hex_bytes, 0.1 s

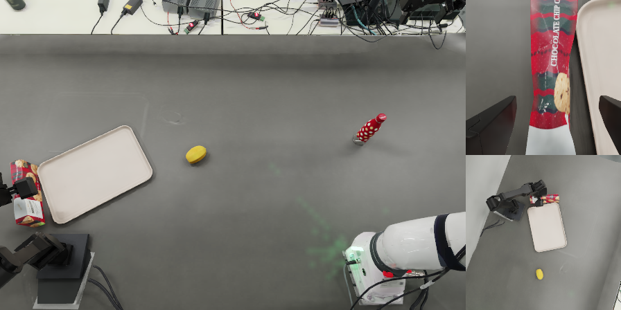R -716 932 260, -16 90 40, 92 -1 38, 59. Camera 1032, 1 92 40, 100 -1 0

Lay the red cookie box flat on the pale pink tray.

8037FD849800800800500
